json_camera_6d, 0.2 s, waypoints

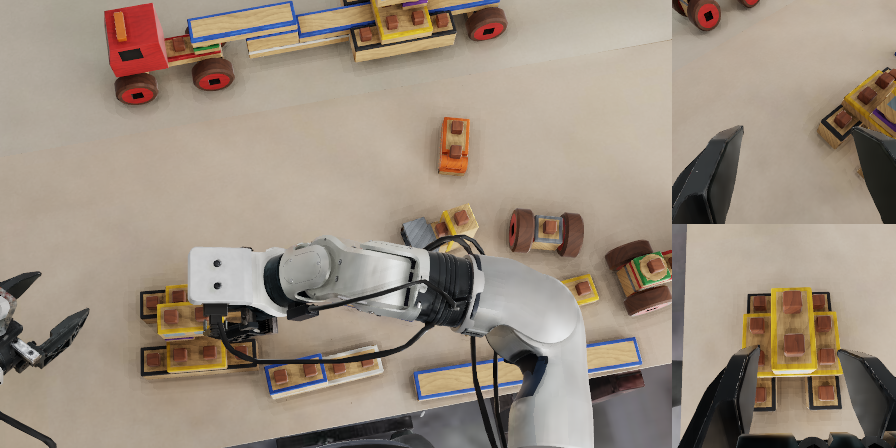R -124 84 823, -69 28 67, -8 -95 32, 47. L -285 75 827, 49 -51 70, 82 55 -18, 61. Camera 929, 0 -32 -95
{"right": {"position": [-0.124, 0.084, 0.823], "rotation": [-0.717, -0.168, -0.677, -0.076, -0.946, 0.315], "gripper": 0.047}, "left": {"position": [-0.285, 0.075, 0.827], "rotation": [0.293, -0.666, -0.686, 0.819, 0.545, -0.180], "gripper": 0.061}}

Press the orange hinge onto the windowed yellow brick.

{"right": {"position": [-0.123, 0.084, 0.820], "rotation": [-0.717, -0.164, -0.677, -0.084, -0.945, 0.317], "gripper": 0.047}, "left": {"position": [-0.285, 0.075, 0.827], "rotation": [0.293, -0.666, -0.686, 0.818, 0.546, -0.180], "gripper": 0.062}}
